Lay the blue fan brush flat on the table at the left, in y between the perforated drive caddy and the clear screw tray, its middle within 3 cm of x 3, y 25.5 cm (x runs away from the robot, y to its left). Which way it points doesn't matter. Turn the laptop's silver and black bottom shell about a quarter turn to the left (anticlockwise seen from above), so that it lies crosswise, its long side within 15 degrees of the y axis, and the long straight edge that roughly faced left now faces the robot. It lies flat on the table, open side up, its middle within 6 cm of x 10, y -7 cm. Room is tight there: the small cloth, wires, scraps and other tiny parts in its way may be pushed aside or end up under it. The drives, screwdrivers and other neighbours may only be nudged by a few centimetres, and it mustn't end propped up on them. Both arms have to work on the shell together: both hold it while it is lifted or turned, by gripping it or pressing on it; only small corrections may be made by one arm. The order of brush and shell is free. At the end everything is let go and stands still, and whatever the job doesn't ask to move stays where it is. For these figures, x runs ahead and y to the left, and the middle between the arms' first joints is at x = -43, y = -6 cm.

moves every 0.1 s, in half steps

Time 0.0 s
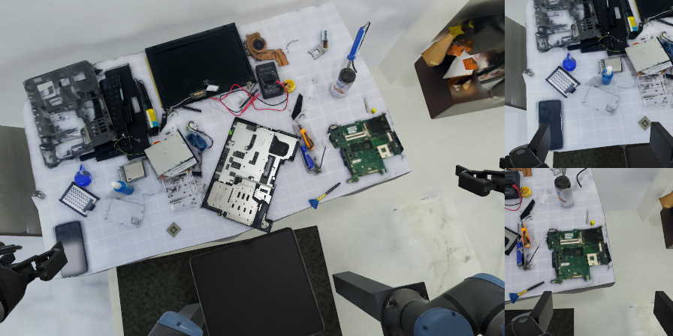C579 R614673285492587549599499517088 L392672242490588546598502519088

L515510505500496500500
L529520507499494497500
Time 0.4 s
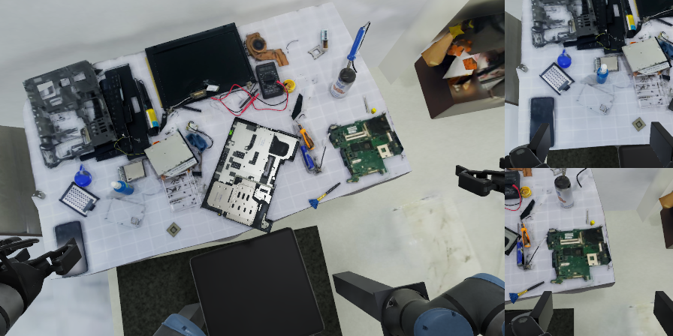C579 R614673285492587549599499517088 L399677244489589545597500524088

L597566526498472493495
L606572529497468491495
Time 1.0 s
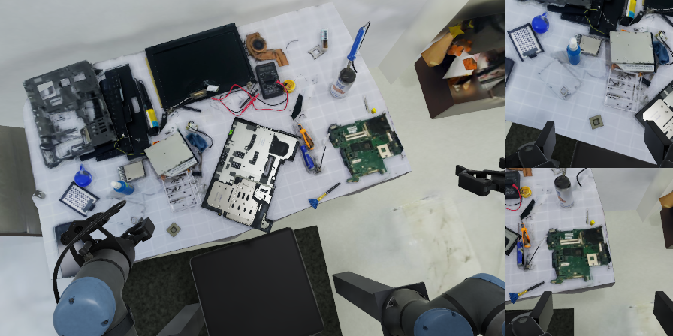C579 R614673285492587549599499517088 L429697251483591537583493556078

L616580530495454488494
L616578530495454488500
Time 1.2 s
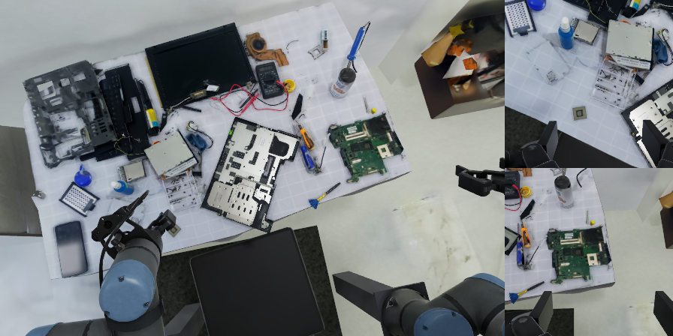C579 R614673285492587549599499517088 L440705254481593533573491567075

L618574533496452486494
L618572531496452486500
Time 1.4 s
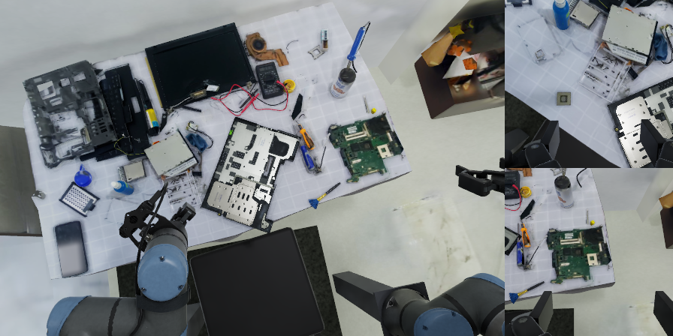C579 R614673285492587549599499517088 L451712257481594528562489578072

L620572531496450486493
L620570531496450486500
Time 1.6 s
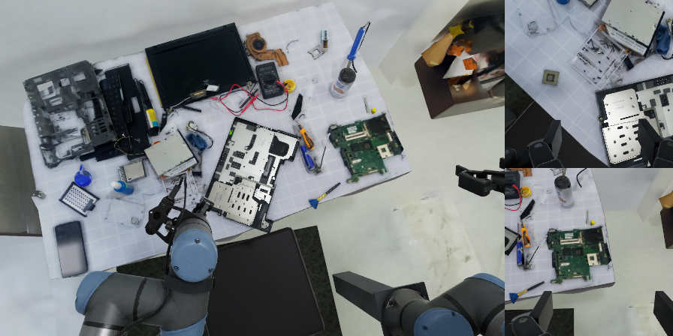C579 R614673285492587549599499517088 L462718259481595524548488587068

L622568532496450486493
L624566532496450486500
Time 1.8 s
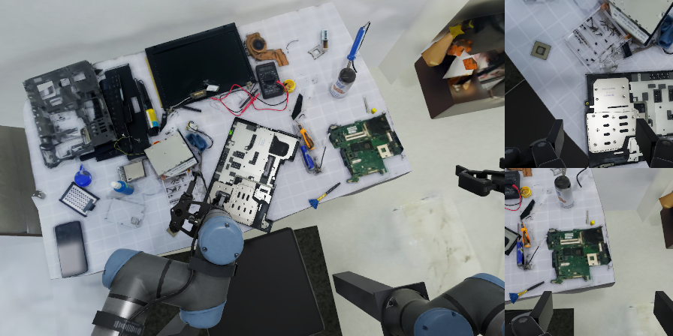C579 R614673285492587549599499517088 L473724262482596520533487594065

L626566531494450486493
L626564531494450486500
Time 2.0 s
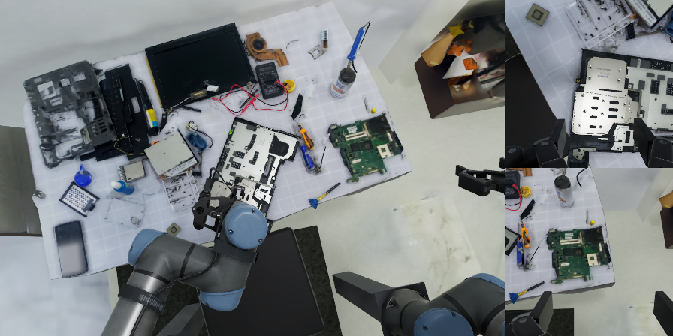C579 R614673285492587549599499517088 L485730265483597515517488598061

L626562531494450486493
L628560532495452488500
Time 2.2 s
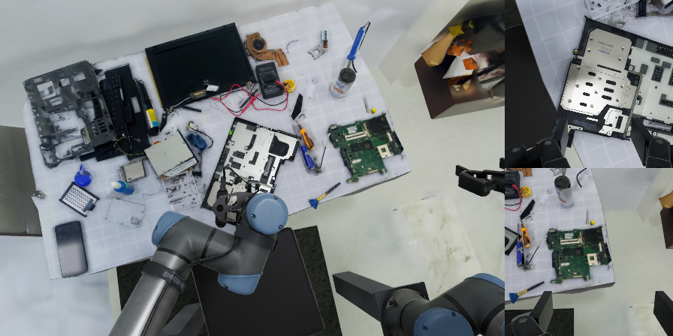C579 R614673285492587549599499517088 L496736268486598511500489599058

L630556532495452488494
L631554530495454488500
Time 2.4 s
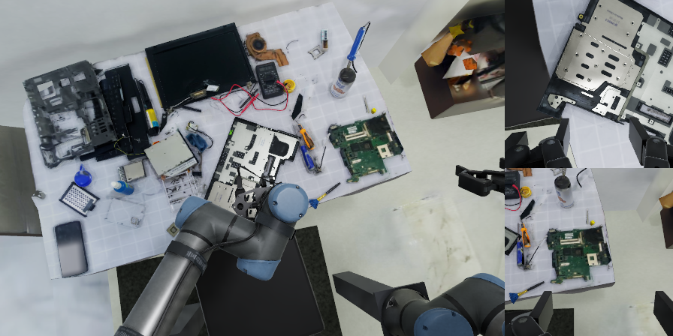C579 R614673285492587549599499517088 L505740270487599508489490599056

L631552530496456486494
L633550531495458488500
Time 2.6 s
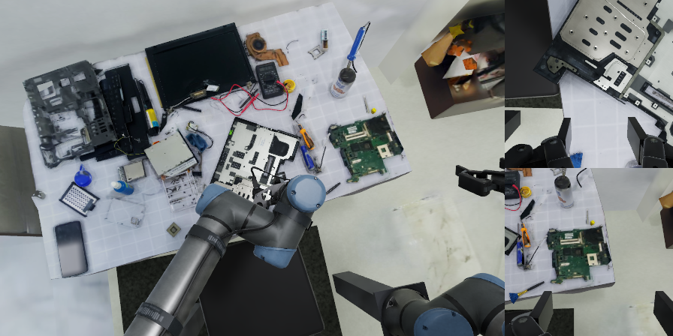C579 R614673285492587549599499517088 L520746274491599505471493595051

L634544533495460488494
L635540532495462490500
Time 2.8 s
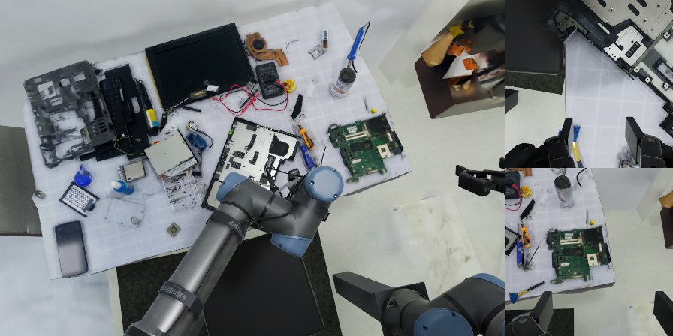C579 R614673285492587549599499517088 L533750277494600502459495591048

L625534529497468491500
L616530526498472493500
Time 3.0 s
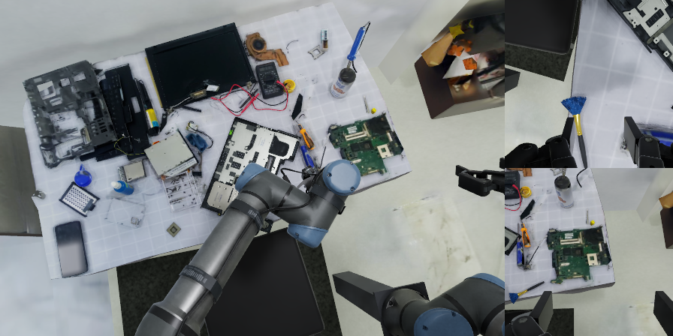C579 R614673285492587549599499517088 L544752280497600501449498586047

L593524523497478495500
L578520518497482495500
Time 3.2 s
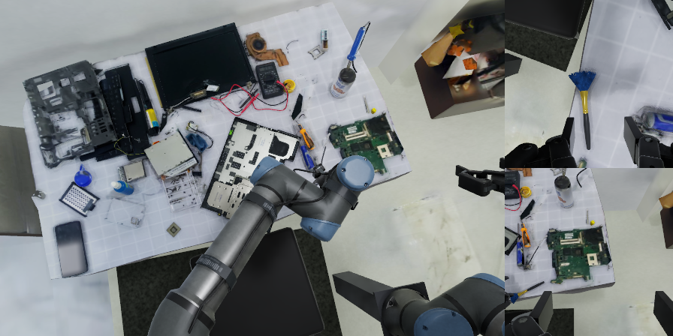C579 R614673285492587549599499517088 L553754282499600500443499582047

L553514512499490497500
L537510508499494497500
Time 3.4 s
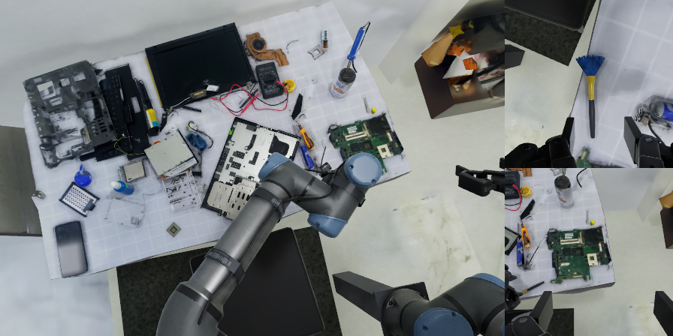C579 R614673285492587549599499517088 L557755283500600500441500581047

L518506503
L508504502
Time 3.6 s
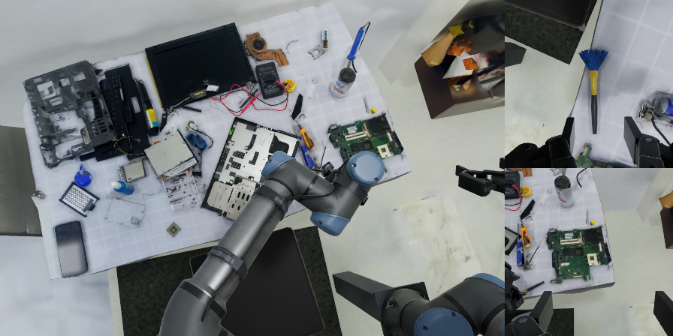C579 R614673285492587549599499517088 L559756283500600499440500580047

hold
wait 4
L504520501
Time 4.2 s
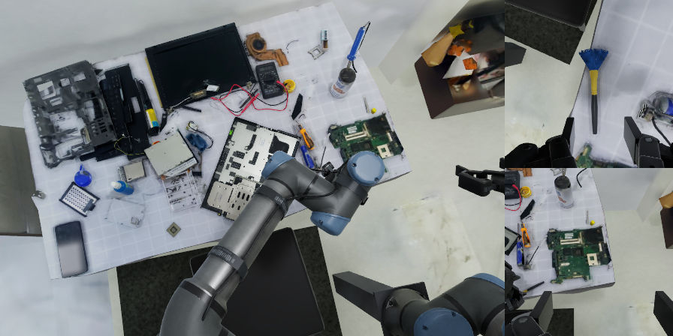C579 R614673285492587549599499517088 L559756283500600499440501580047

L506540502
L508568502
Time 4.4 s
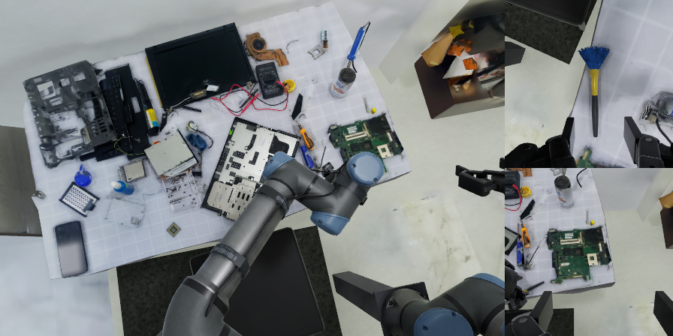C579 R614673285492587549599499517088 L559760284500600499440500580047

L506582500
L504576499
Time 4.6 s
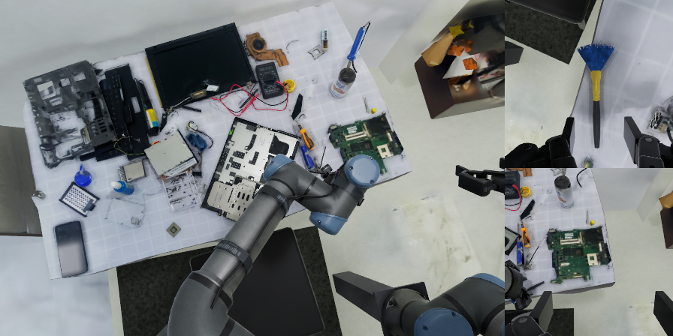C579 R614673285492587549599499517088 L560768284500600499440500580047

L503560499
L500540500
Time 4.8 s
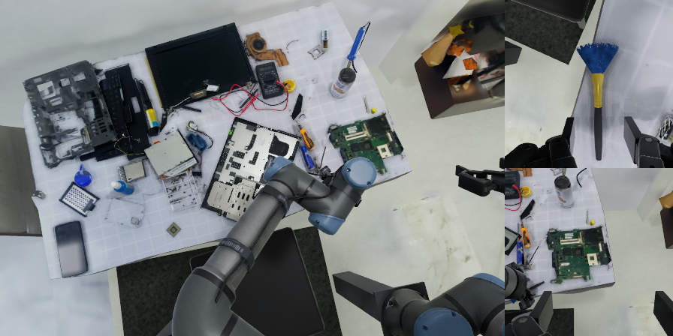C579 R614673285492587549599499517088 L560773284500600499440500580047

L500530500
L498514499500498500460
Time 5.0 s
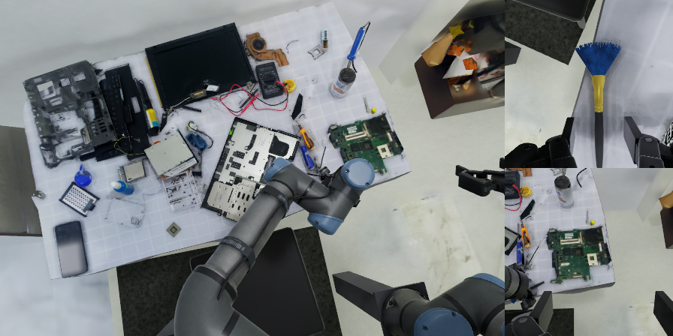C579 R614673285492587549599499517088 L560775284500600499440500580047

L498506499500498500460
L498502499500498500460
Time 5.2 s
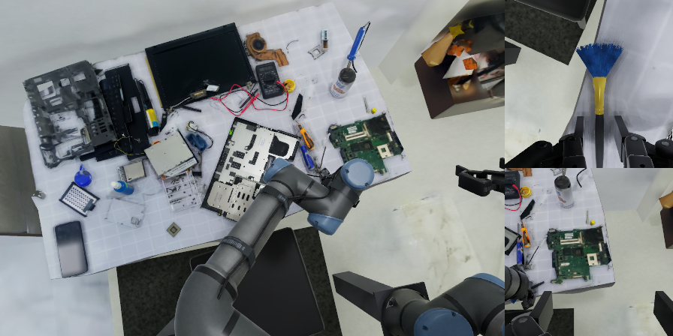C579 R614673285492587549599499517088 L560776283500600499440501580021

L500500500502500501471
L500500500500500500487
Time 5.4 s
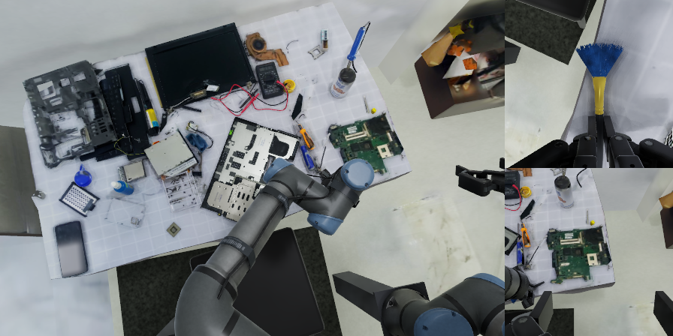C579 R614673285492587549599499517088 L560776284500600500440500580008

L500500500500500500492
L500500500500500500492
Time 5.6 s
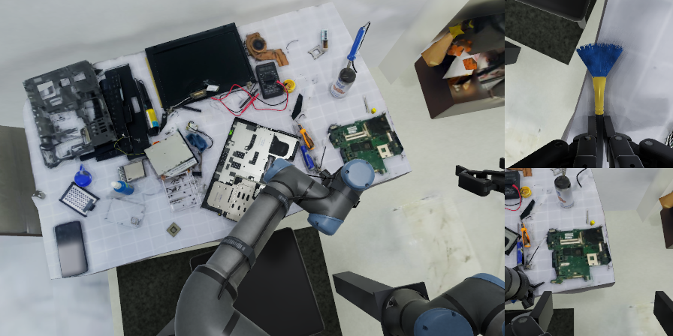C579 R614673285492587549599499517088 L560776283500600499440500580008

L499500502500500500492
hold
